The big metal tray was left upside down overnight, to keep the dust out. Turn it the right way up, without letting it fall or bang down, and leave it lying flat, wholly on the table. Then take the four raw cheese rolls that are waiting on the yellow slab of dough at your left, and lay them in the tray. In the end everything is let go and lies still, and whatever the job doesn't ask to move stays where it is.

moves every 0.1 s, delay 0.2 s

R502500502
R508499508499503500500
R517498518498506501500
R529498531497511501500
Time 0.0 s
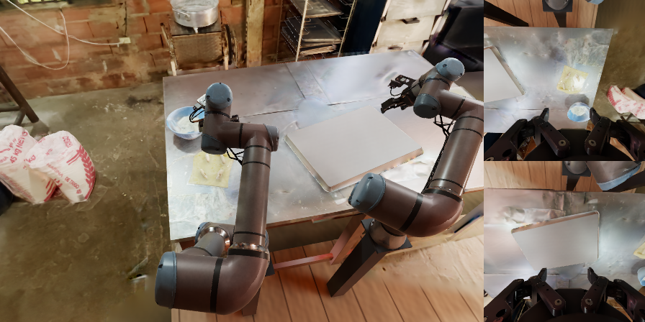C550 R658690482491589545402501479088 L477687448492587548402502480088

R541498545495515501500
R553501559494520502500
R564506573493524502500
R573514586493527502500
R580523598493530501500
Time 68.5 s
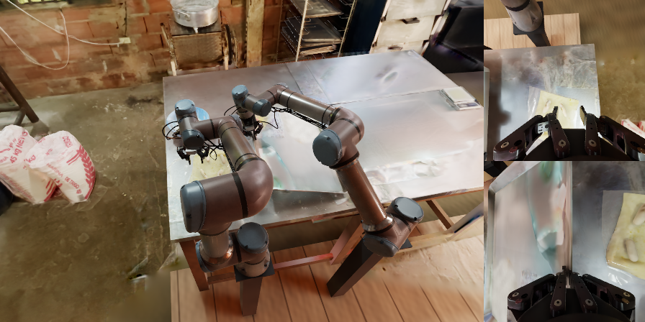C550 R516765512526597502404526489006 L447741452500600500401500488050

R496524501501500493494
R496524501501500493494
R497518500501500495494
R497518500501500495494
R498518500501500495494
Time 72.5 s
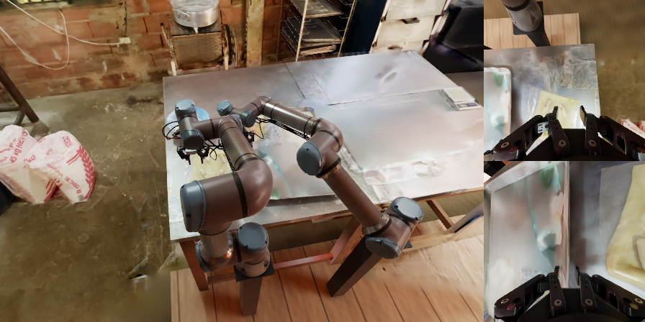C550 R509781511538592504408538489036 L447741452500600500401500488050

R499494500
R499494500
R499494500500500502500
R498494500
R498493500
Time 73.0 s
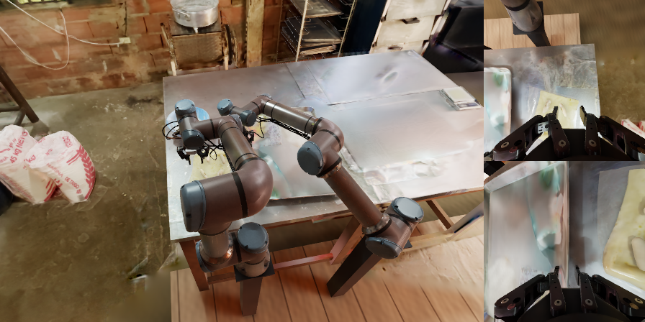C550 R508779511536593504408536489036 L447741452500600500401500488050

R498494500500501502500
R498495500
R499495500499501502500
R499495500
R499496500
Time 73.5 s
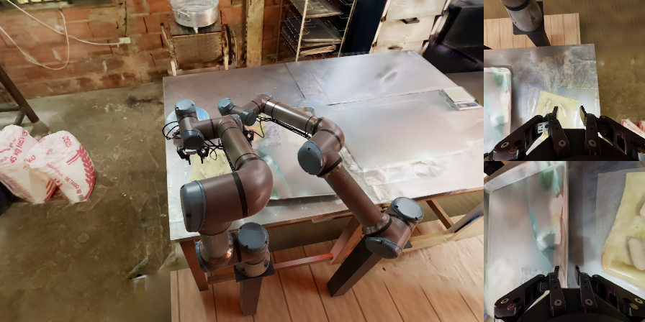C550 R507778511535594504407535489036 L447741452500600500401500488050

R500496500
R500497500
R500498500
hold
hold
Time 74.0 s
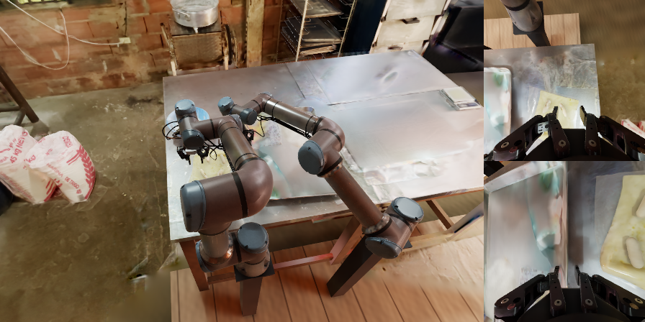C550 R507777511534594503407534489036 L447741452500600500401500488050

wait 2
R505498504
R519488513499500501500
R541475527498500503500
R568459541496501506500
R597445550495501508500
R583454541496501507500
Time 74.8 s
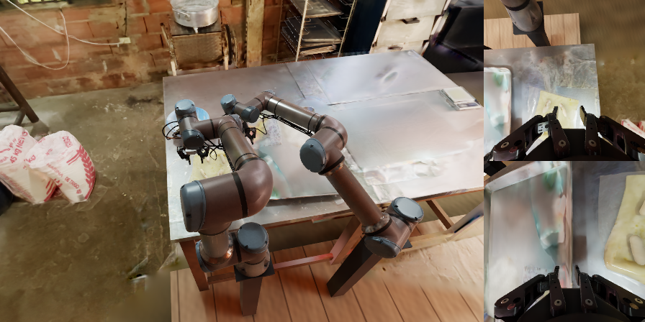C550 R511774514533594502406533489036 L447741452500600500401500488050

R604447541495501509500
R623442536496501511500
R602454527497501509500
R622449521497500510500
R635449510498500512500
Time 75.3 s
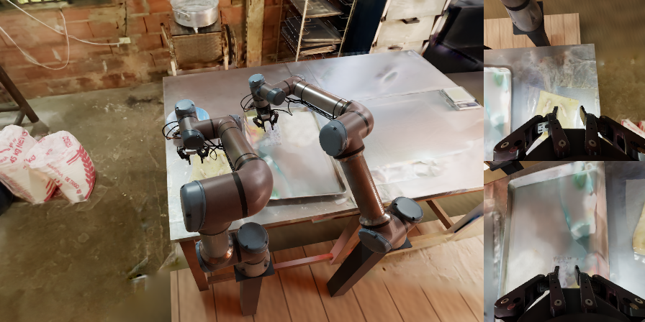C550 R540759527524597497404524489036 L447741452500600500401500488050

R610460504499500509500
R621460494500500511500
R624463482501500511500
R598472483501500509500
R601475474502500509500
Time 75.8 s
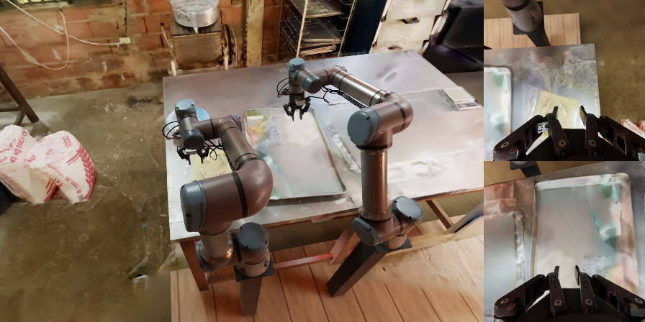C550 R577745531514599495401513489036 L447741452500600500401500488050

R596480467503499509500
R592484463503499508500
R580489463504499507500
R560493469503500505500
R538497479502500504500
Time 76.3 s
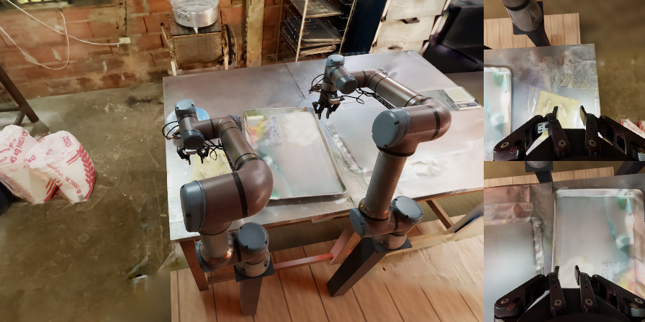C550 R608737523504600498401504488036 L447741452500600500401500488050

R522499487
R511500493
R505500497
R502500499
hold
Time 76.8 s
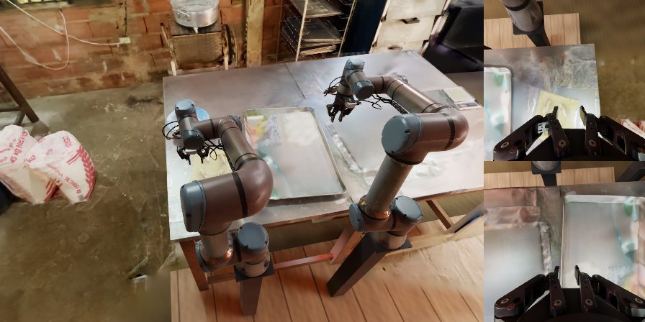C550 R620735517500600500401500488036 L447741452500600500401500488050

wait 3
L504508506500502500500
L514529520500507500500
L530557536500512500500
L548585548499518500500
L561602550499521500500
L551583538500517500500
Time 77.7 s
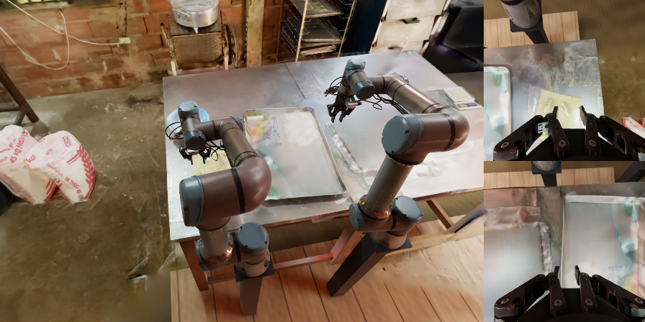C550 R620735516500600500401499488036 L450747456500600500400500492050

L551579530500517501500
L541562519500513501500
L530544512500510500500
L519528506500506500500
L510516503500503500500
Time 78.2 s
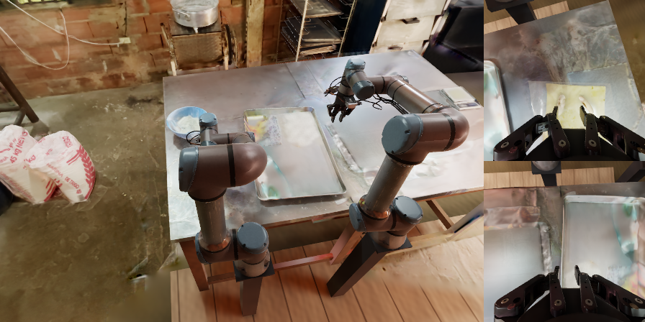C550 R620735517500600500401499488036 L465772468500600500401500510050

L505508501
L503504500
L502503499
L501502499
hold
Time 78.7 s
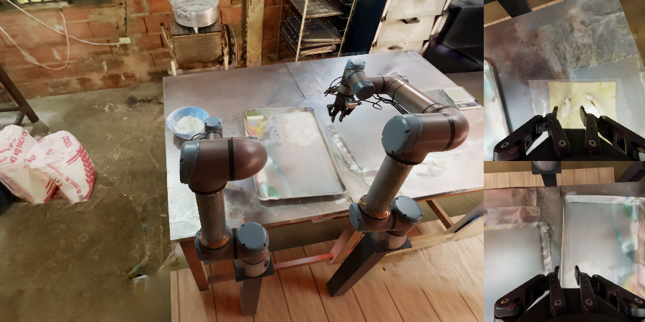C550 R620735517500600500401500488036 L469777469500600500401500514050

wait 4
L500505500500503500500
L501511501500505500500
L501517501500507500500
L502520501500508500500
L502522501500509500500
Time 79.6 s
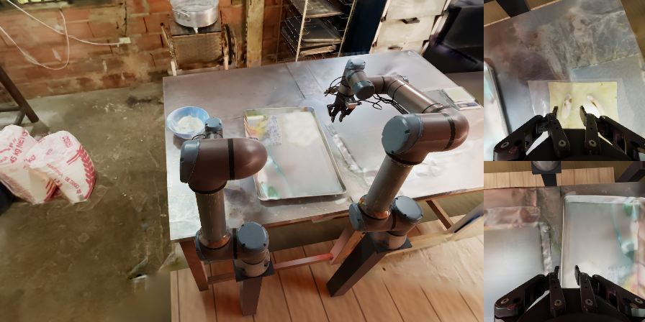C550 R620735517500600500401500488036 L469778469500600500401500516050

L502523501500509500500
L502524501500510500500
L502523501500510500500
L502517500500507500500
L501512500500505500500
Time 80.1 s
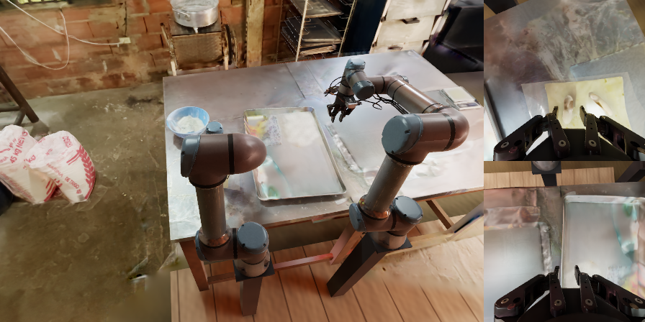C550 R620735517500600500401500488036 L470785469500600500403500524050

L501507500
L500504500
L500503500500501500460
L500502500500500500460
L500501500500500500460
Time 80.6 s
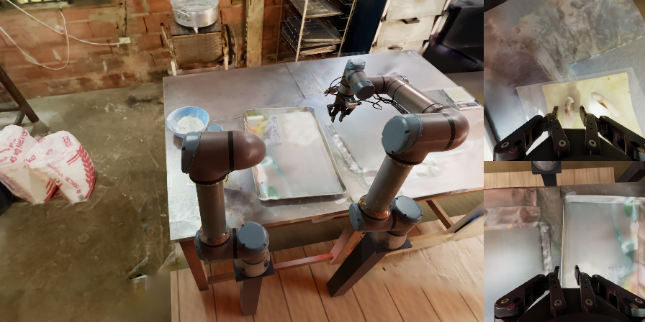C550 R620735517500600500401500488036 L470788469500600500404500529050

hold
L500500500500500500465
L500500500500500500480
L500494500500500500480
L500488500500500500480
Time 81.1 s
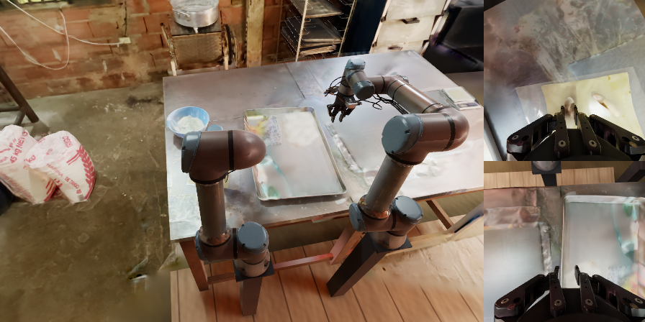C550 R620735517500600500401500488036 L470789469500600500404500530021

L500482500
L500476502
L500474502
L500473502
L500473501
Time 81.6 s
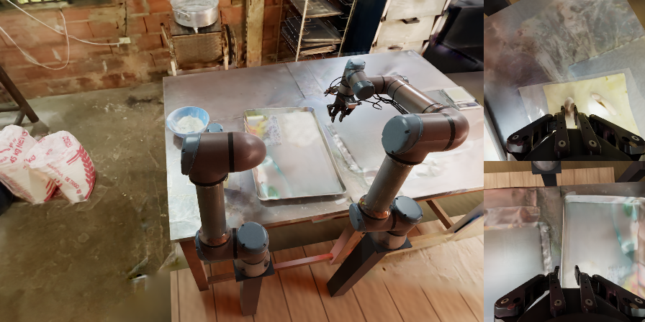C550 R620735517500600500401500488036 L470786469500600500404500530020

L500473501
L500478501
L500484501
L500490501
L500494501
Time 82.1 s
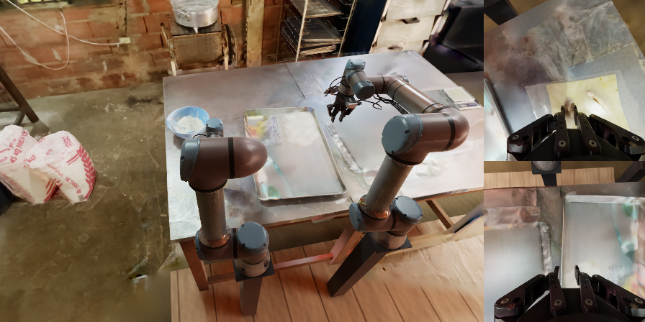C550 R620735517500600500401500488036 L470779469500600500404500530020

L500496501
L500497501
hold
hold
hold
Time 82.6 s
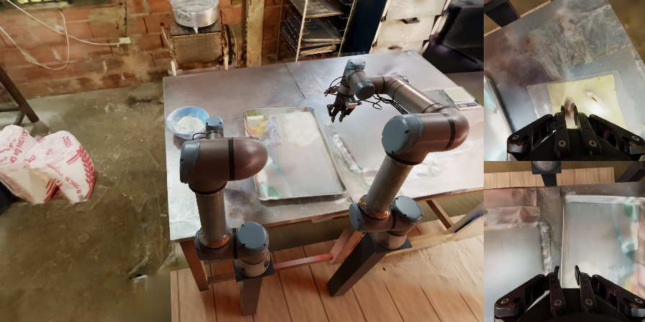C550 R620735517500600500401500488036 L470777469500600500404500530020

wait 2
L503501501
L513501504500498500490
L528501508500496500490
L545501512500493500490
L563501515500490500490
L579501515500487500490
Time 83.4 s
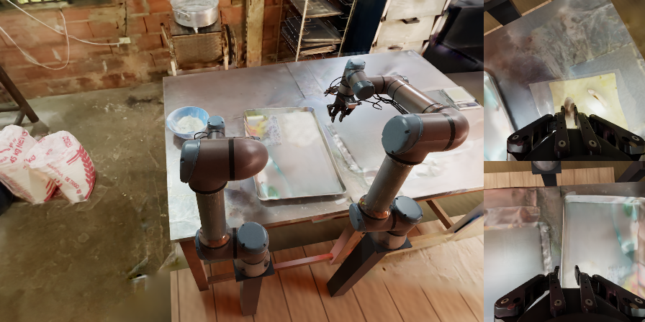C550 R620735517500600500401500488036 L473776471500600500404500528020

L592501514500485500490
L601501510500483500490
L607501505499483500490
L608501499499483500490
L605501493499483500490
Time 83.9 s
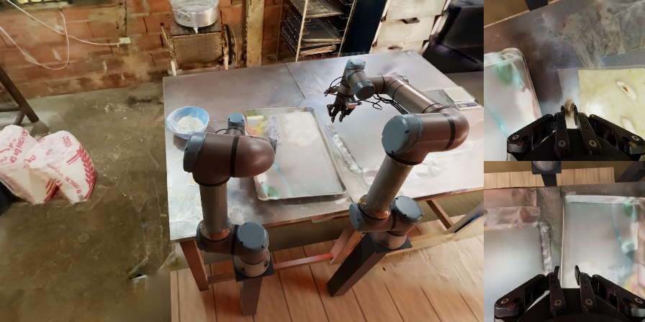C550 R620735517500600500401500488036 L497776475500600500401500515020

L598501489500484500490
L586501486500486500490
L571501485500488500490
L552501488500491500490
L534501491500494500490
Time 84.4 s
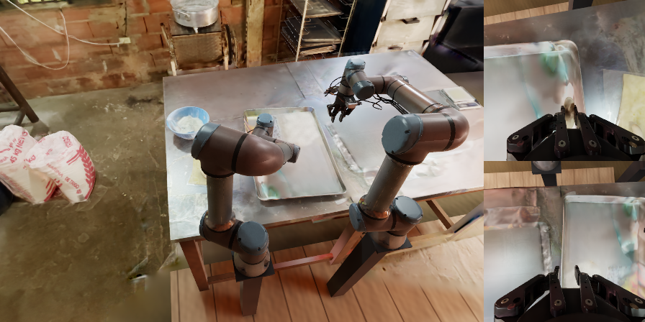C550 R620735517500600500401500488036 L527777474500600500400500498020

L519500494500497500490
L510500496
L504500498
L502501499
L500501499
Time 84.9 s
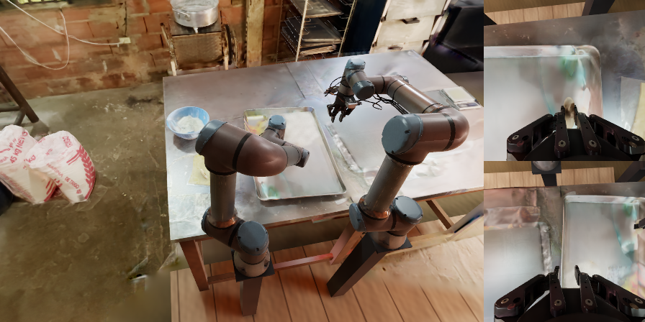C550 R620735517500600500401500488036 L538776472500600500400500492020

L500507499
L500513499
L500518499
L500522499
L499524500
L499525500
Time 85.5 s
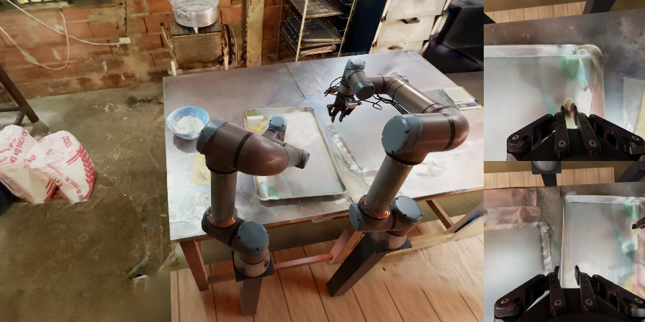C550 R620735517500600500401500488036 L538779471500600500400500492020

L499526500
L499525500
L499520500
L499514500
L499509500
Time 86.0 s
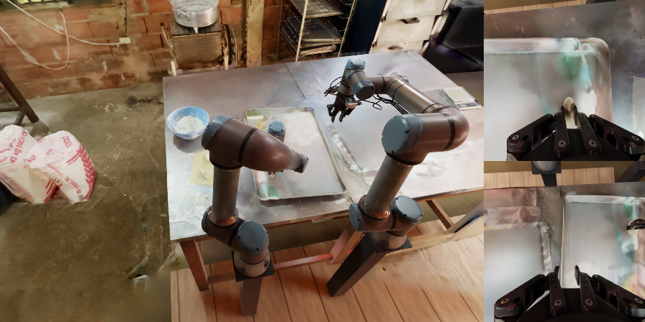C550 R620735517500600500401500488036 L538786471500600500400500492020

L499506500
L499504500499500500531
L499503500499500500531
L499501500500500500531
L500500500500500500531
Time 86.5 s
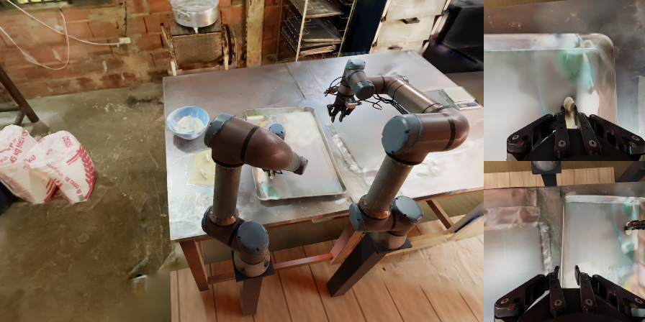C550 R620735517500600500401500488036 L538789471500600500400500492020

L500493500500500500521
L500487500500500500506
L500481500
L501476501
L501474501
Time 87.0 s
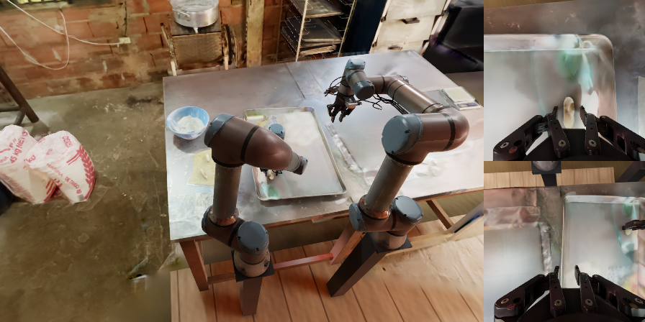C550 R620735517500600500401500488036 L538788471500600500400500492051

L501474501
L501473501
L500473500
L500478500
L500484500
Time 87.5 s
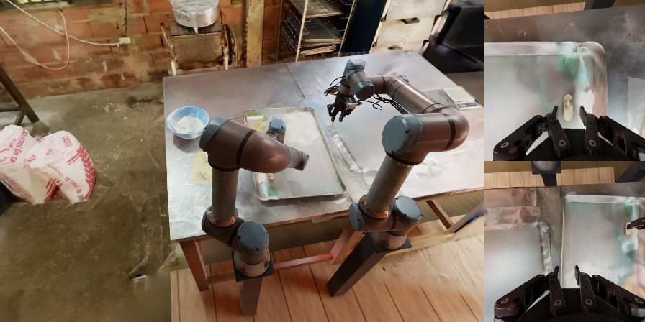C550 R620735517500600500401500488036 L538781471500600499400500492051

L500490500
L501494500
L501496500
L501497500
hold
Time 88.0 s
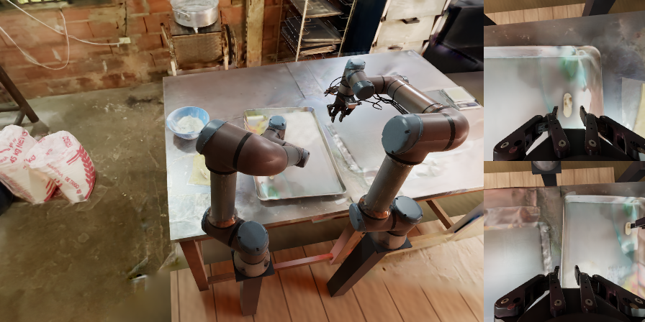C550 R620735517500600500401500488036 L538777471500600499400500492051

hold
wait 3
L493501503500499500500
L475501509500495500500
L448501517500490500500
L415501524500484500500
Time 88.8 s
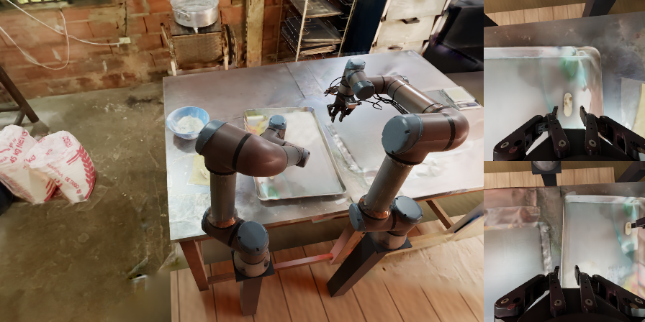C550 R620735517500600500401500488036 L538776471500600500400500492051

L383502525500478500500
L400501519500482500500
L381502514500478500500
L366502505500476500500
L390502501500481500500
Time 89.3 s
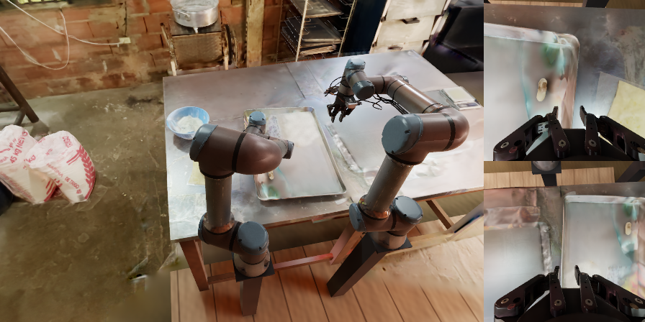C550 R620735517500600500401500488036 L514776478500600500403500476051

L376502491499478500500
L371502481499478500500
L398502482499482500500
L397502476500482500500
L408502473500484500500
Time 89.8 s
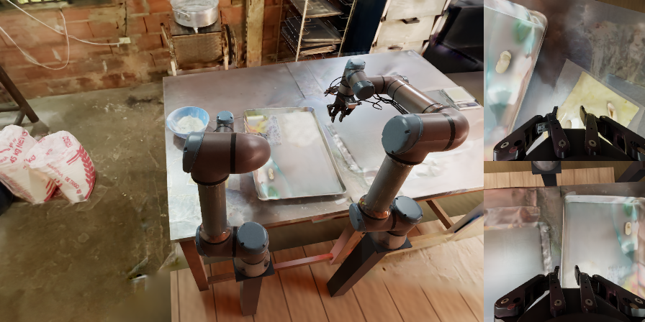C550 R620735517500600500401500488036 L478777478500600500411500455051

L424502475500487500500
L446501481500490500500
L467501488500494500500
L482501493500497500500
L491501496
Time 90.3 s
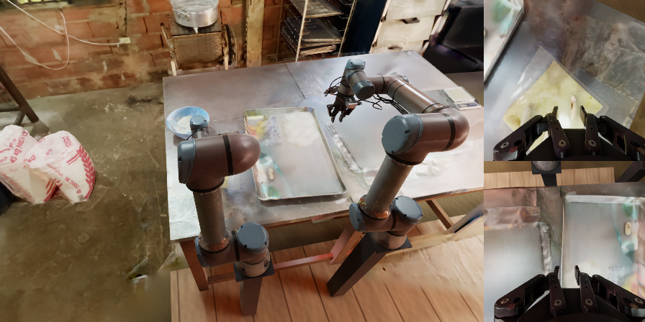C550 R620735517500600500401500488036 L452777471500600500419500442051

L495501498
L497501499
L499501499
hold
hold
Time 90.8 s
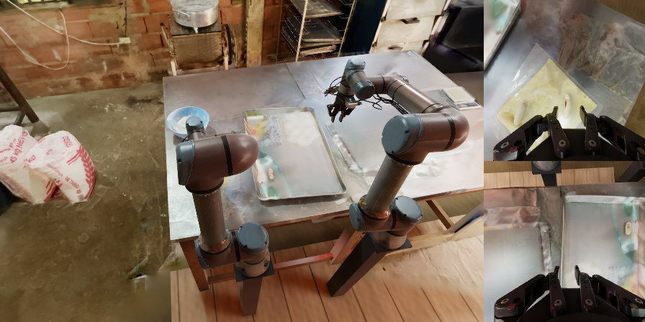C550 R620735517500600500401500488036 L449777470500600500420500440051

hold
L501507500499501500500
L501513499499503500500
L501518499499505500500
L502522499500506500500
L502523499500506500500
L502524499500506500500
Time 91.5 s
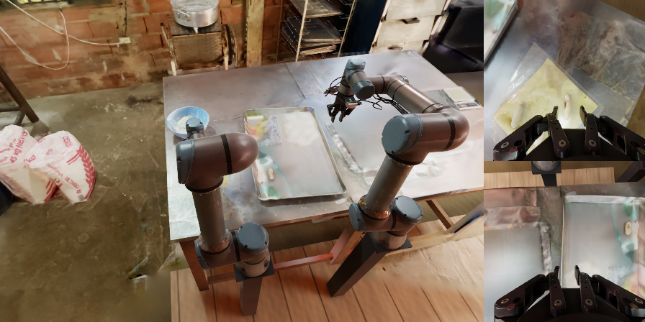C550 R620735517500600500401500488036 L449779470500600500419500442051

L502525499500507500500
L502522499500506500500
L502517499500505500500
L502511499
L501507500
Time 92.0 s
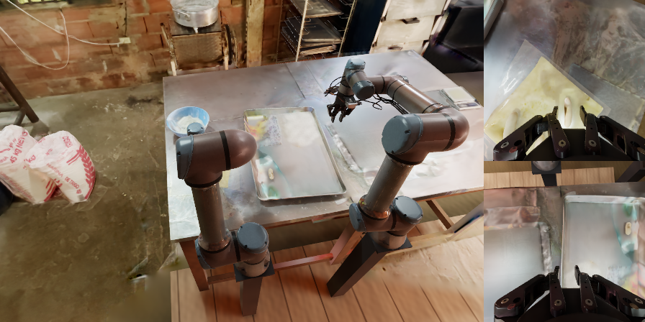C550 R620735517500600500401500488036 L449786470500600500415500447051

L501504500
L501502500500500500460
L501502500500500500460
L501501500500500500460
hold
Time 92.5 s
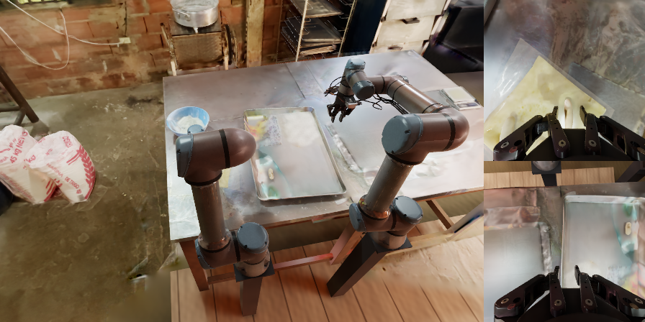C550 R620735517500600500401500488036 L450789470500600500414500449050

L500500500500500500465
L500499500500500500480
L500493500500500500483
L500487500500500500484
L500481500500500500484
